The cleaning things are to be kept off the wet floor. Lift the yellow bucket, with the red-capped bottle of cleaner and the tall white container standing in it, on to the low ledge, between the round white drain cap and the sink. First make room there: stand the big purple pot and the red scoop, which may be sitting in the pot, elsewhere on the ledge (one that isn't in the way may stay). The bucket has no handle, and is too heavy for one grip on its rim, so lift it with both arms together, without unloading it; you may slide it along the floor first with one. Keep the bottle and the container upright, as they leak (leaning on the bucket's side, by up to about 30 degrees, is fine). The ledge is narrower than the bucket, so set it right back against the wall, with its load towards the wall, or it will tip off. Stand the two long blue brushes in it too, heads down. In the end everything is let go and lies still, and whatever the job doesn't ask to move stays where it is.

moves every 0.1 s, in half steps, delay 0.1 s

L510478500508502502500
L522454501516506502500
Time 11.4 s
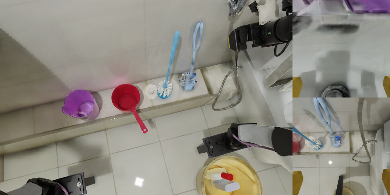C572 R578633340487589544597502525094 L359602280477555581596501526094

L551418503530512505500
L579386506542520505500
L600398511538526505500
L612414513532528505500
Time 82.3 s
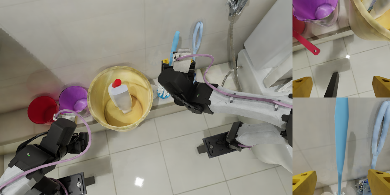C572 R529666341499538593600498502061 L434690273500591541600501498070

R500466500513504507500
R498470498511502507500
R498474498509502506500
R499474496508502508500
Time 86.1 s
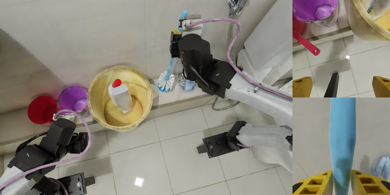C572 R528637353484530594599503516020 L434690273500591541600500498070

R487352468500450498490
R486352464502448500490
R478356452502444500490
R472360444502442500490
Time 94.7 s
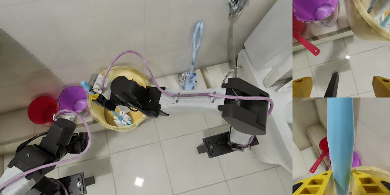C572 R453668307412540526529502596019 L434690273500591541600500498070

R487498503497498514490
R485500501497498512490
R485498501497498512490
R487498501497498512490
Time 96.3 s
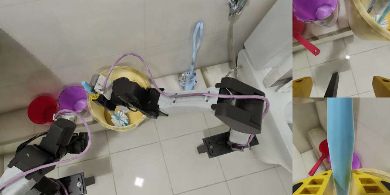C572 R453669308411536526529502596019 L434690273500591541600500498070

R492508498
R494508499
R496508499
R498508498
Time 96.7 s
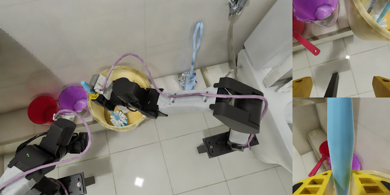C572 R452669308410535527529503596019 L434690273500591541600500498070

R498508498
R498508498
R498510498
R498510498
R498508498
R498508498
R498510498
R498510498496498499540
R498508498496498499540
R498508498496498499533
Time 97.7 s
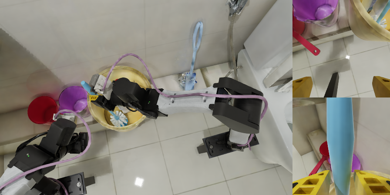C572 R452670308410535526529503596057 L434690273500591541600500498070

hold
hold
hold
hold
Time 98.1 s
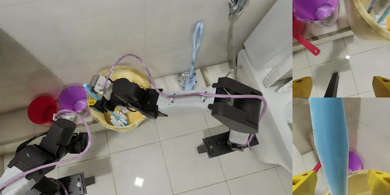C572 R452670308410535526529504596060 L434690273500591541600500498070

hold
R521492497
R543484489
R570476491502504500520
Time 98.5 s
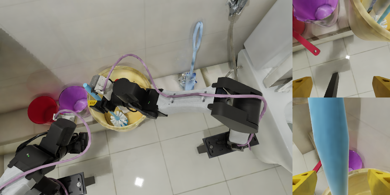C572 R454674307411538525528505596060 L434690273500591541600500498070

R583446496503506507520
R583428505506510512511
R583440521506516510500
R583462533507522506500
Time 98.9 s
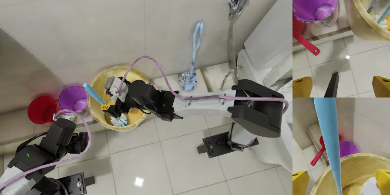C572 R467669306411537527531505595080 L434690273500591541600500498070

R582480543505528503500
R559482536505524503500
R559476538507524506500
R564472543508526508500
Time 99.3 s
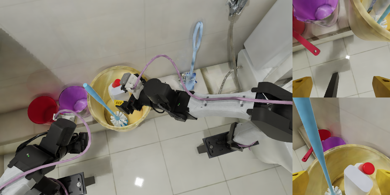C572 R478671311415539536540503591080 L434690273500591541600500498070

R581472551510530509500
R560468542510526509500
R559466540510524509500
R564468541510526509500
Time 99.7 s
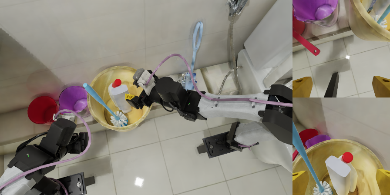C572 R488672317420538546550501586080 L434690273500591541600500498070

R581474549508530508500
R562474541508524508500
R559474540508524508500
R565476539509526506500
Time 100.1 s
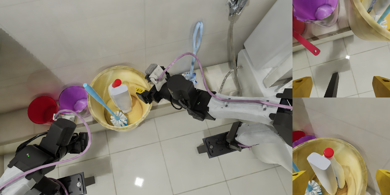C572 R499672323426538555560501580080 L434690273500591541600500498070

R580478547511530507500
R561474537511524507500
R561476537509524506500
R565478539509524504500
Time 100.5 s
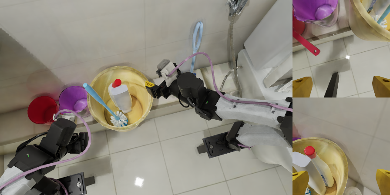C572 R508673328432537564568500573080 L434690273500591541600500498070

R582480547511530505500
R564480535509524504500
R560482532511522505500
R565480537512522503500
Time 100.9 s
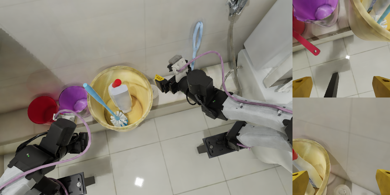C572 R519673335441536572577499564080 L434690273500591541600500498070

R582482545512528503500
R560478534512520503500
R555478529512518503500
R562480533512520501500
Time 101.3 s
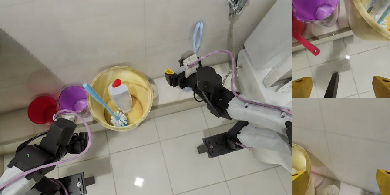C572 R529674341450535579584499554080 L434690273500591541600500498070

R577482540512524501500
R557480529512518501500
R553480528512516501500
R553480530512516501500
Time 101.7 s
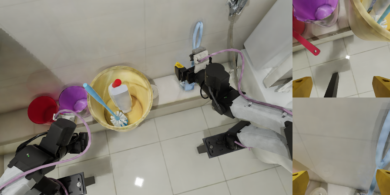C572 R541675347462534586591498542080 L434690273500591541600500498070

R560482532513518499500
R553484528513516499500
R540488521511510498500
R530490519509508498500
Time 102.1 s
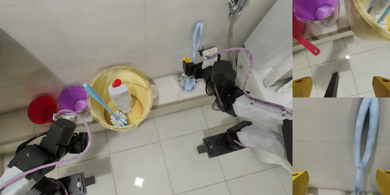C572 R551675352471531590595498531080 L434690273500591541600500498070

R525488516509506498500
R518486512509504498500
R516486510509504498500
R514486509507504497500
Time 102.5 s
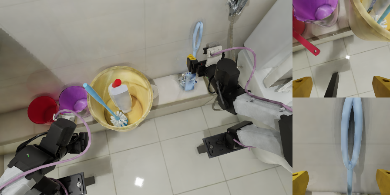C572 R555675354475530592596498527080 L434690273500591541600500498070

R517490508507504497500
R516490510507504497500
R513488507507502497500
R507488504507500497500
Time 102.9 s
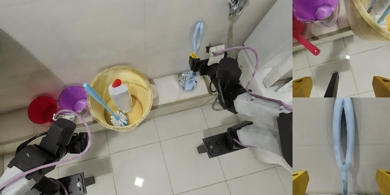C572 R557676356477530593597498525080 L434690273500591541600500498070

R502486502507500497500
R500488500507498497500
R500488500505498495500
R500490500505500495500
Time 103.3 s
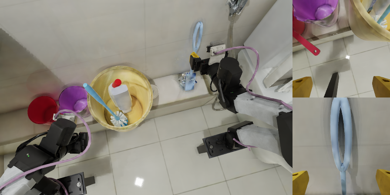C572 R557675356477530593597498525080 L434690273500591541600500498070

R500490500505500497500
R500490500
R500490500
R500490500
R500490500
R502490500
R502490500
R502490500
R497494514497500495500
R494498525489500493500
R487506546477500491500
R484510560468500489500
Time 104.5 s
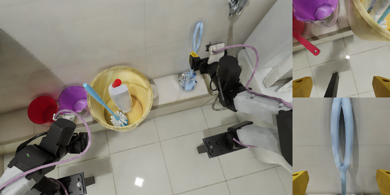C572 R557675359478534592597497525080 L434690273500591541600500498070

R484518562467500490500
R486528554469498491500
R488534544477498493500
R489532541484498496500
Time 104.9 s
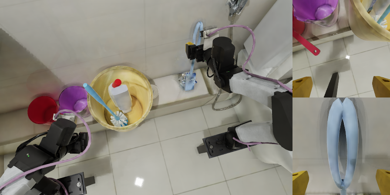C572 R554677368479544587597496525080 L434690273500591541600500498070

R492514527492498498460
R494498517498500500460
R496486509502500500460
R496486509502500500460
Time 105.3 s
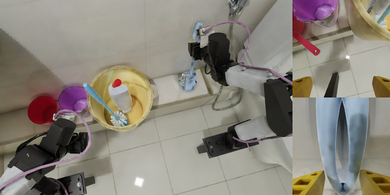C572 R553682371480550584597496526039 L434690273500591541600500498070

R496486509502500500463
R496486509502500500463
R496486509502500500463
R498464502
R499440494
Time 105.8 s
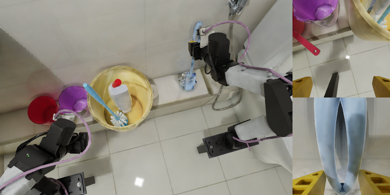C572 R553682371480550584597496526038 L434690273500591541600500498070

R502410484504498501490
R501384476509496504490
R497362467511492507490
R494358455507488506490
